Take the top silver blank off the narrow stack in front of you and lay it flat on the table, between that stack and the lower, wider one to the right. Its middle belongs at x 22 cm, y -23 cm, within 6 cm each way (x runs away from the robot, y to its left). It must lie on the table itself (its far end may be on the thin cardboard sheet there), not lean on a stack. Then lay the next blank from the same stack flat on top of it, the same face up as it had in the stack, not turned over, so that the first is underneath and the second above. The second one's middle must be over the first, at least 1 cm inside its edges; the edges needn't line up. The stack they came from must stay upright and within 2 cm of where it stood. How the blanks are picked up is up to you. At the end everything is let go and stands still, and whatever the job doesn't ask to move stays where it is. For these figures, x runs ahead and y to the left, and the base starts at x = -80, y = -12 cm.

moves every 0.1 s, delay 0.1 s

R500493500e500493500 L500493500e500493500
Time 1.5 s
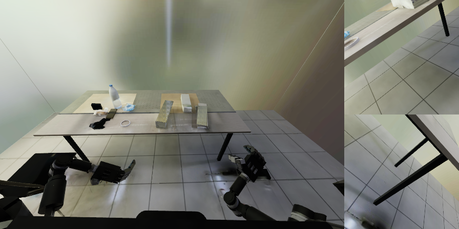C538 R620686372480573565402489482114e615648263 L404697359474534591596502527114e385647270 E500537

R500485500e500486501 L501486500e501486500
R500481500e500482501 L501482500e501482500
R500481501e500482500 L500482500e500482500
R500481501e500482500 L500483500e500482500
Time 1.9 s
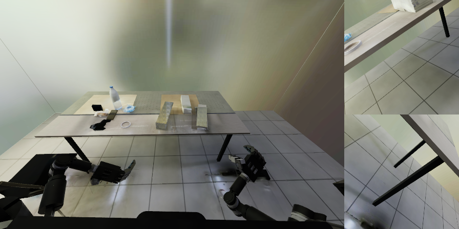C538 R618684372479573565402488482114e613647263 L402696359474534590596502527114e384646270 E500537

R500481500e500482500 L500483499e501482500
R500481500e500482500 L500482500e501482500
R500481500e500482501 L501482500e500482500
R500482500e500482501 L500482500e500482500
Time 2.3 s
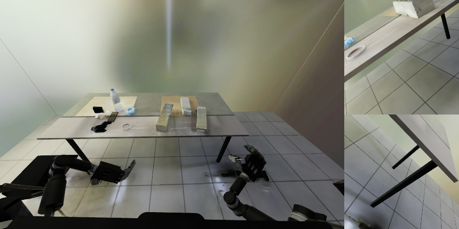C538 R617683368479573565402488482114e612646260 L401695355474534590596502527114e382646266 E500537

R500482500e500482501 L500482500e500482500
R500481500e500482501 L500482500e500482500
R500481500e500482500 L501482499e501482499
R500481501e500482500 L501482499e501482499
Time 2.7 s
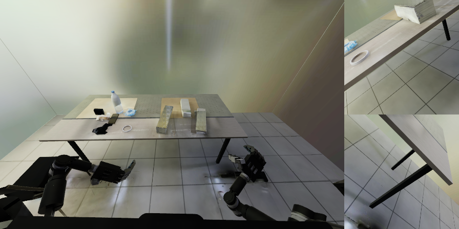C537 R615682374479573565402488482114e611645266 L400693362474534591596502527114e381644272 E500537

R500481501e500482501 L500483500e501482500
R500482500e500482501 L500483500e500482500
R500484500e500484500 L500484500e500484500
R500490500e500491500 L501491500e501491500
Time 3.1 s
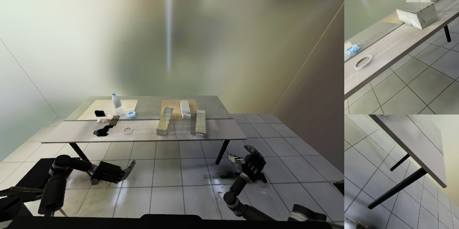C538 R617687374480573565402488483114e611650265 L401698364475534591597502526114e382649274 E500537

R500496500e500497500 L501497500e501497500
Re500499501 Le500499500
Re500499501 Le500499500
Re500499501 Le500499500
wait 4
R498500496497499496500
R497500492494498493500
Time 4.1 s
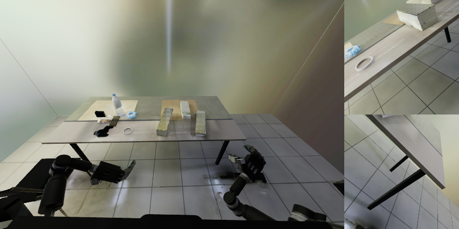C538 R617687373481574564402489483114e612650264 L401699364475534591597502526114e382650274 E500537

R494500485490496487500
R492500479486495482500
R488500472481493477500
R486501468478491474500
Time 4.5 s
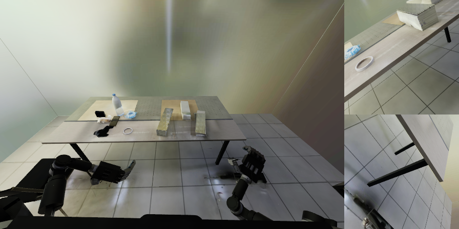C538 R614688366496588548403508478114e619649258 L401699364475534591597502526114e382650274 E500537

R485501467478491473500
R486501466477491472500
R485501466477491473500
R485502466477491473500
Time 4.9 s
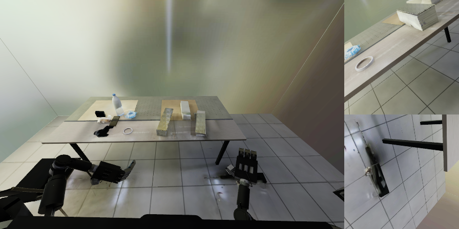C538 R608688352531594516416535459114e628647248 L401699364475534591597502526114e382650274 E500537

R484502467477491473500
R484502467476491473500
R484503467477492474500
R484503467477492475500
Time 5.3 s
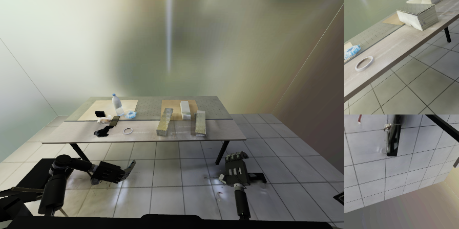C538 R603688340564577494438547437114e630645241 L401699364475534591597502526114e382650274 E500537

R485503471480493477500
R486503474483494481500
R489502479486495485500
R491502483488496488500
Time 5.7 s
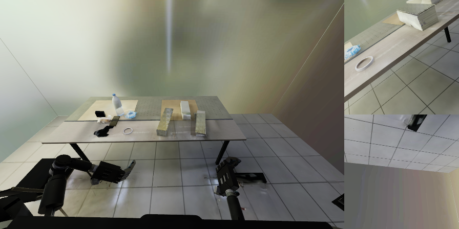C538 R597689327589543482463541417114e621645232 L401699364475534591597502526114e382650274 E500537

R495502488492498492500
R496502492495499495500
R498500497498499498500
hold
